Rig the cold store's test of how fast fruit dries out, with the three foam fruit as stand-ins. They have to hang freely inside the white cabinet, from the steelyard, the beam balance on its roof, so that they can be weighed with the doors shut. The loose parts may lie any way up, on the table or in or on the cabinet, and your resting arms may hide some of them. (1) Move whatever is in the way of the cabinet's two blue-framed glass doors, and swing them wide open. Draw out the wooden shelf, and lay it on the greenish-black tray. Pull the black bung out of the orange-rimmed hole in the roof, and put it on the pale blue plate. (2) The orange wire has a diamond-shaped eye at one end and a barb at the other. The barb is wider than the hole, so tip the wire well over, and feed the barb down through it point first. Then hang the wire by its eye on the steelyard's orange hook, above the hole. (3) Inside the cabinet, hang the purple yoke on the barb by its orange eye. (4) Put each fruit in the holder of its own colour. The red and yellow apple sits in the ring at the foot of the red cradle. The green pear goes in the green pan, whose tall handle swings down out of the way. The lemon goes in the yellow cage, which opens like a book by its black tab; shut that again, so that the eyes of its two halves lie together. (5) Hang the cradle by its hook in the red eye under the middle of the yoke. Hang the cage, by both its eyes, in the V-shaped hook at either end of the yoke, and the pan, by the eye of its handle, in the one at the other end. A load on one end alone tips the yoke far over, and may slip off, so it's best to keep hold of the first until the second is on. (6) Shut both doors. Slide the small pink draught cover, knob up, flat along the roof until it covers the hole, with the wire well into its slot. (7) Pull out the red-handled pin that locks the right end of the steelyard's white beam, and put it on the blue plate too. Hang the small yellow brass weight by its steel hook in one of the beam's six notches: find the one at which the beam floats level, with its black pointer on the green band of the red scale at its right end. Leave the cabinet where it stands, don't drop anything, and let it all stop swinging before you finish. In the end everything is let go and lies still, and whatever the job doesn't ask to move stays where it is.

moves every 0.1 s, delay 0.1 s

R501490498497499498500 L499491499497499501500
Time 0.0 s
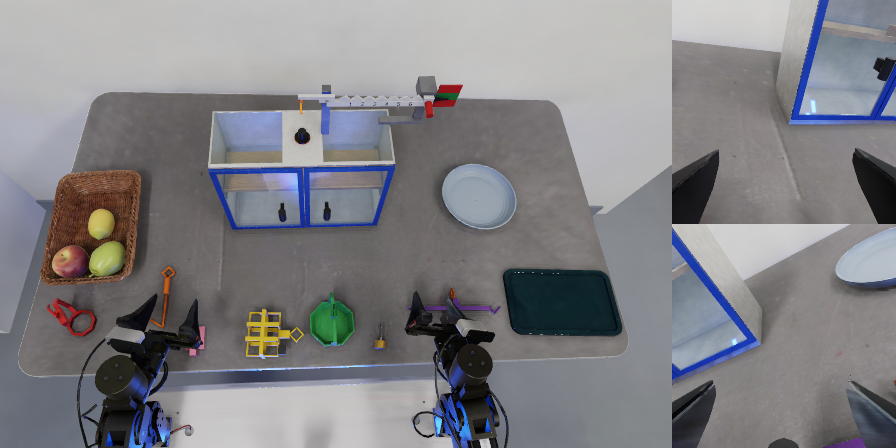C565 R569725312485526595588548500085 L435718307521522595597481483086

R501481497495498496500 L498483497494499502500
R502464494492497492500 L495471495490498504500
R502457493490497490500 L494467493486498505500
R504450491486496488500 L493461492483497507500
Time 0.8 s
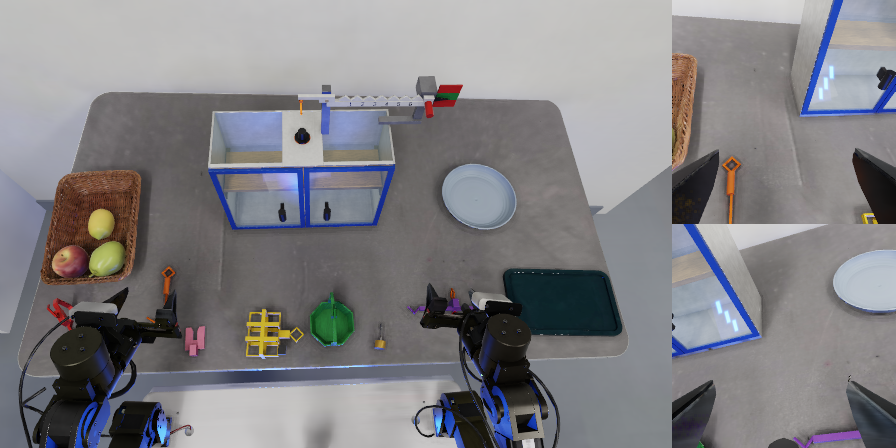C565 R570693308486553584596527499085 L432689303512551585599488494086

R507453486483496486500 L492463487479496508500
R506460487484497488500 L492470488481497507500
R506465488486497489500 L493473489483497505500
R506473489488498490500 L494480491486497504500
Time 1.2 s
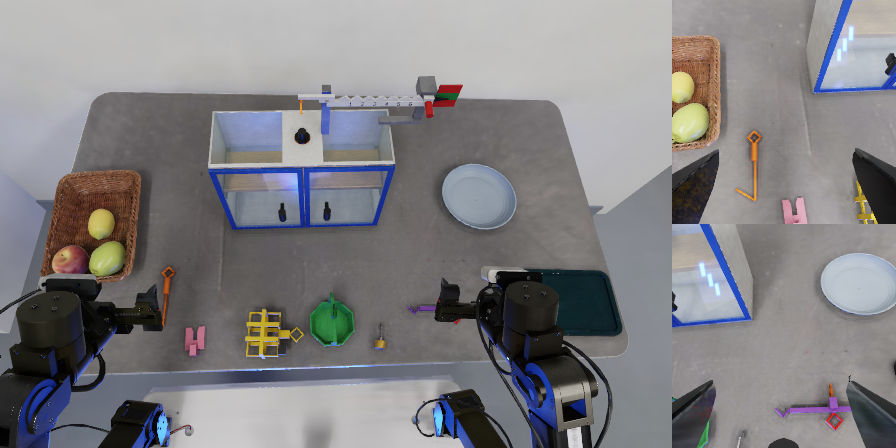C565 R571674305491569572599511501085 L429672299504570571600495499086

R505477491490499492500 L495483492488497504500
R505484493493499494500 L496488494491498503500
R504488494495500495500 L497492495493498502500
R503493495497500497500 L498497497495499501500
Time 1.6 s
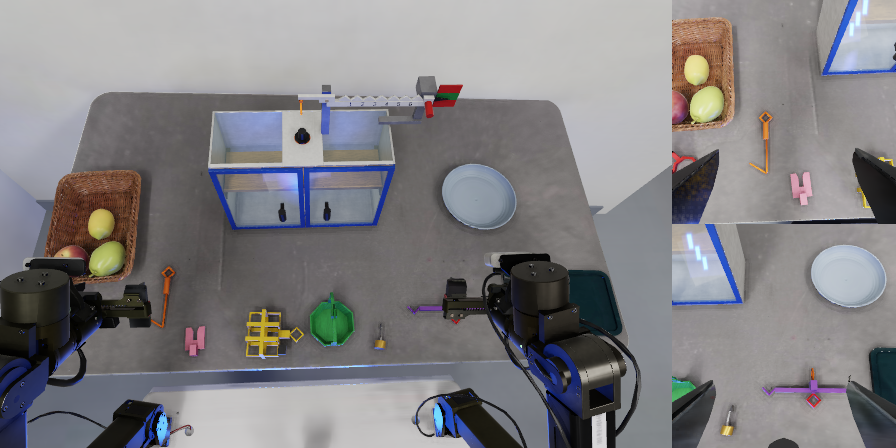C565 R572665302496577564600503503085 L428664297500578562600499502086

R503496497498501498500 L499499498497499501500
R503498499
R503498500
R503498500
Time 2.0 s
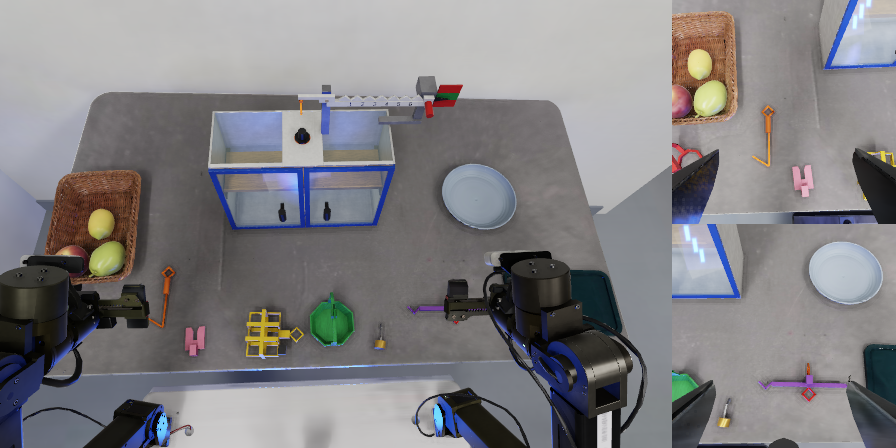C565 R572664302497578562600501504085 L428663296499580560600500502086

R502498499
R502499499
R502499500
R502499500
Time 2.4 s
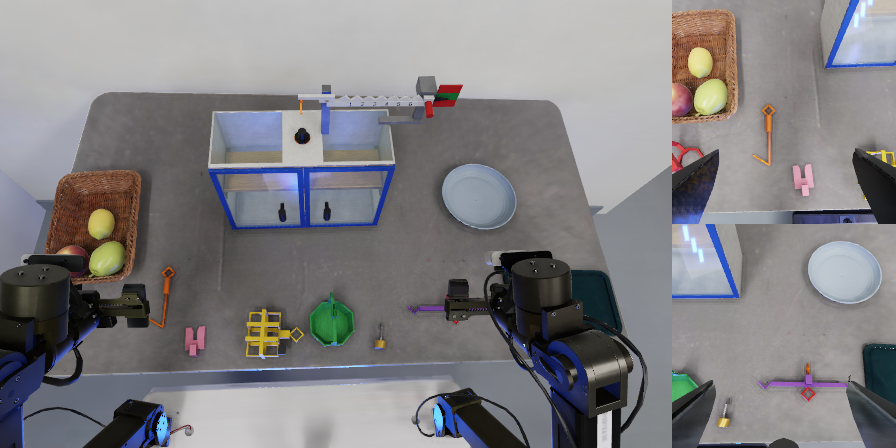C565 R573664302497578562600501503085 L428663297498580560600500503086

hold
hold
hold
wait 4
R490501511500498499489
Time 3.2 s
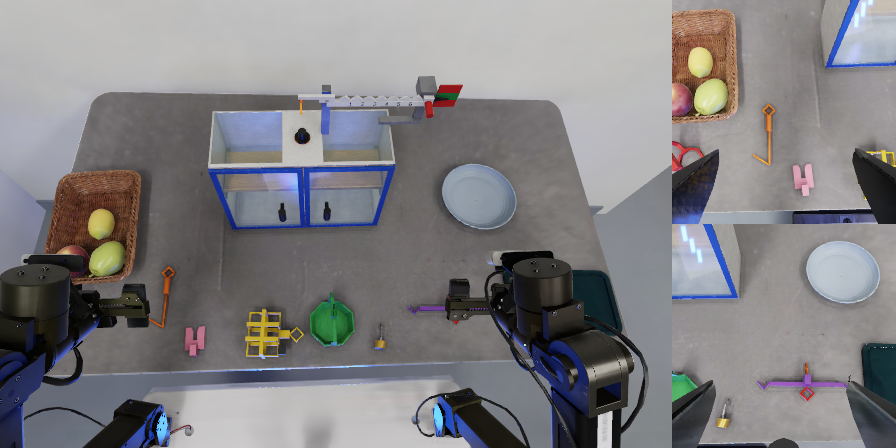C565 R573664301497578562600501503085 L428663297498580560600500503086

R479502522501496500489
R473502529502495501494
R480501522503497501500
R480501522503497501490
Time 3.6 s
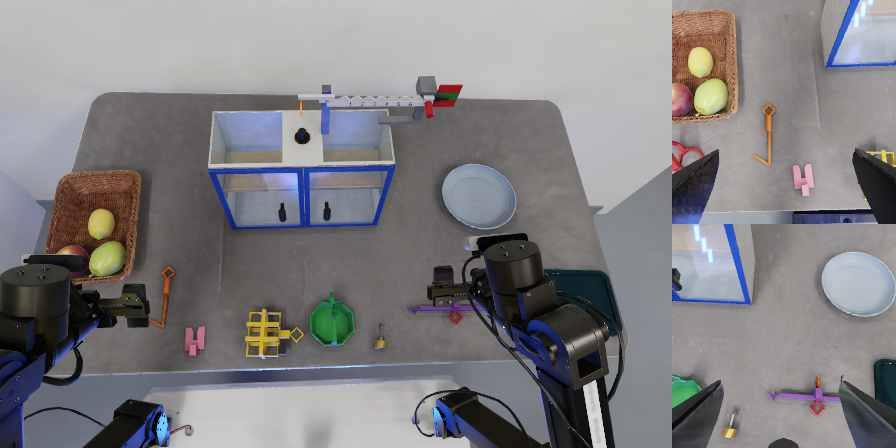C565 R566665308494578562600500509075 L428663297498580560600500503086

R477501525504496501490
R473502530504496501494
R479502523504497501500
R479501522504497501490
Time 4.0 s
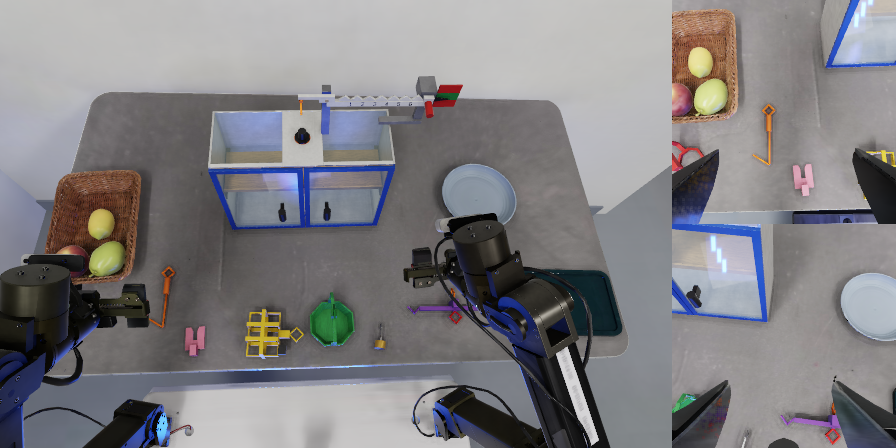C565 R557666317491576565599500515066 L428663297498580560600500503086

R476501525505496501490
R473501530506495502494
R479501523504496501500
R478501522504496501489
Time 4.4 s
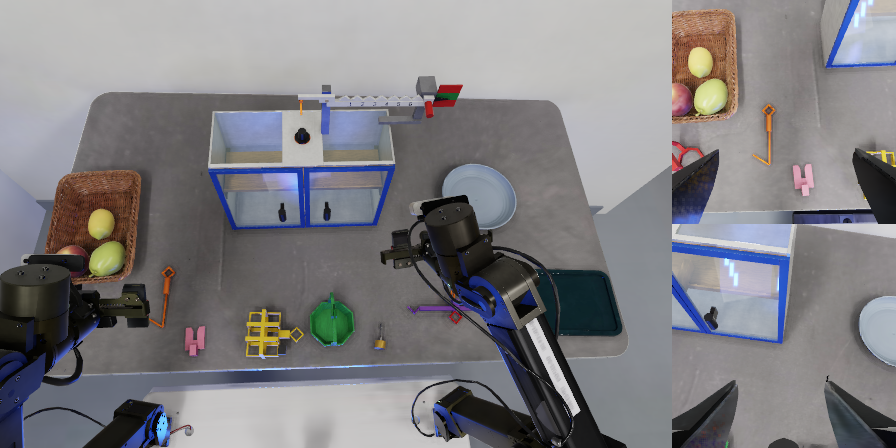C565 R548667326487573568598500519056 L428663297498580560600500503086

R475501525505495502489
R471500530506494502494
R477500523505495502500
R476500522505495502490
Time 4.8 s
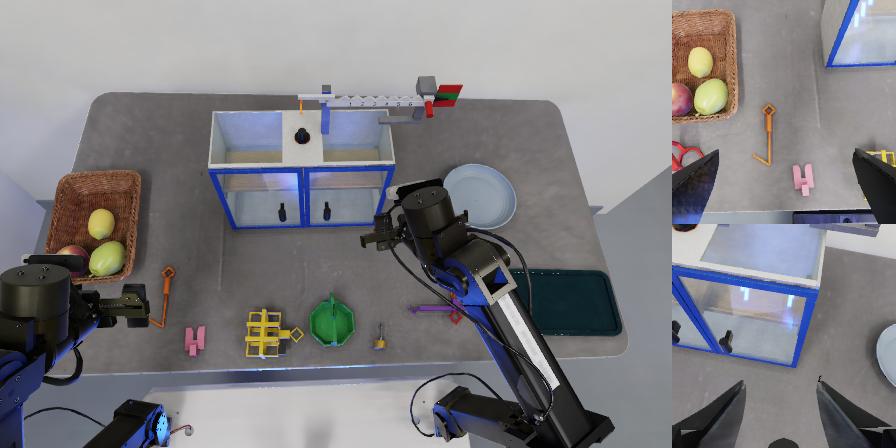C565 R540668335483569570597500524046 L428663297498580560600500503086

R473499525505495502490
R469502529505494502494
R476500521505495502500
R475498521506495503500
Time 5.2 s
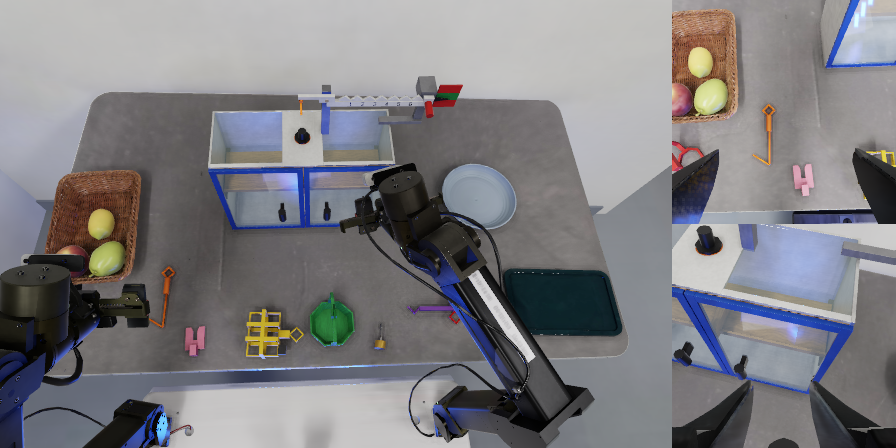C565 R531670344478565572596499529036 L428663297498580560600500503086

R472498525506495503500
R468501529506494502500
R475500521505495502500
R475498521505495503500
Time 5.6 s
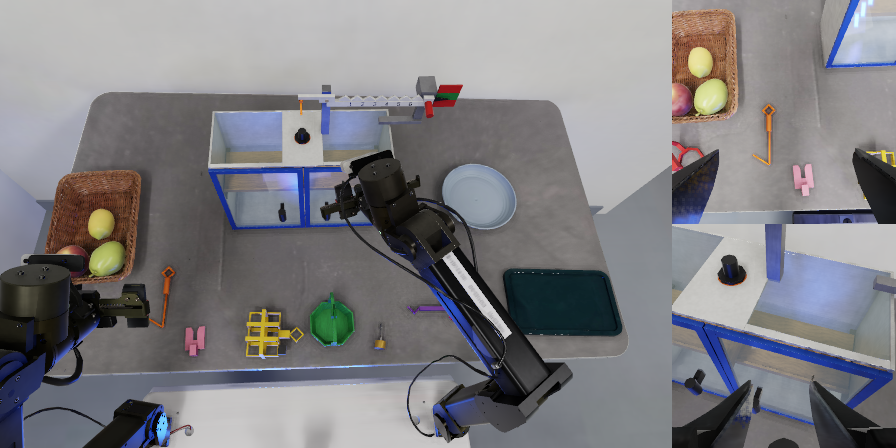C565 R522671352474561575594499534036 L428663297498580560600500503086

R472498525506495503500
R469500528506495503500
R475501521505495502500
R479499517505496503500
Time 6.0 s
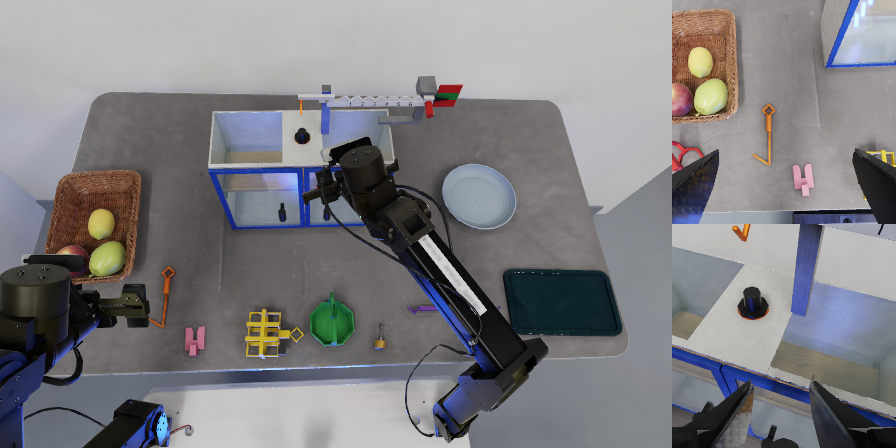C565 R513671361469556577592499538036 L428663297498580560600500503086

R480497516504497503500
R480498515504497503500
R483501512503497502500
R485500510502497502500
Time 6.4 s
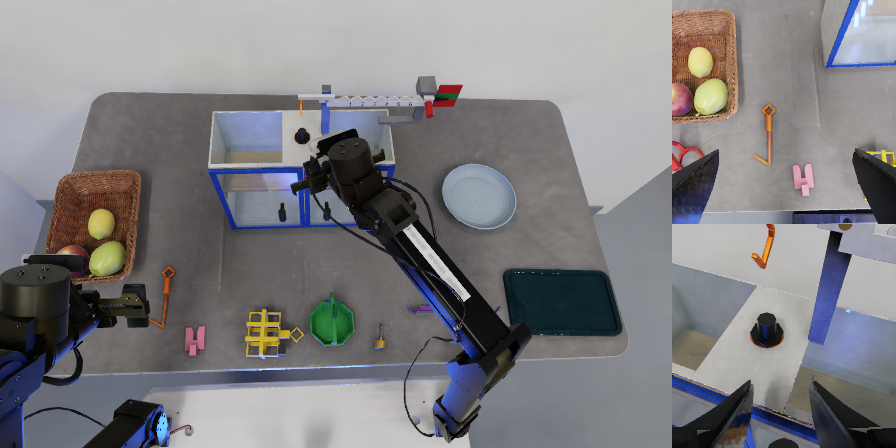C565 R507671366466551579592499540036 L428663297498580560600500503086

R487499508502497502500
R488500506502497502500
R489500506502498502500
R489500507
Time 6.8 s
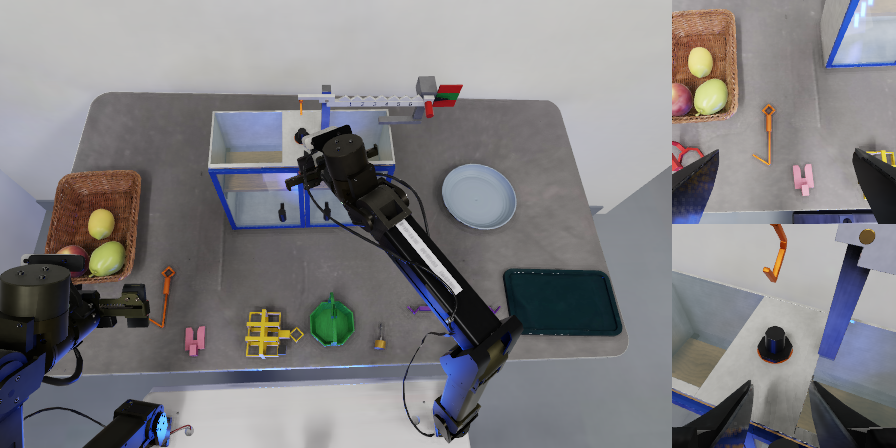C565 R504672369464549579591499542036 L428663297498580560600500503086

R489500507
R491500505
R493501502
R495502500
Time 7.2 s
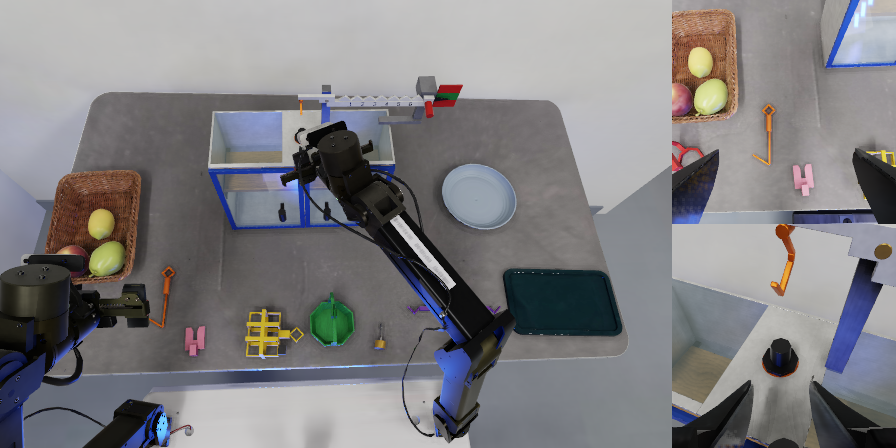C565 R502671371463548580591500542036 L428663297498580560600500503086

R495502500
R495502500
R495502500
R495502500
R496502500
R497501500
R497501501
